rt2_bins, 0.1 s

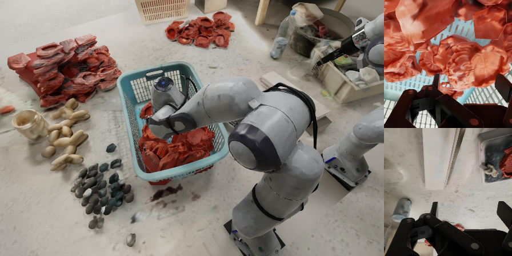R 348 -359 387, 46 2 -89, 1 100 3, 88. L 578 408 192, 27 1 -96, -5 100 0, 81. Camera -19 605 1035, 48 -30 -82, -53 -85 0

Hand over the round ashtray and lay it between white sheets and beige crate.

0 128 128 128 128 128 128 1 129 128 124 128 128 128 18
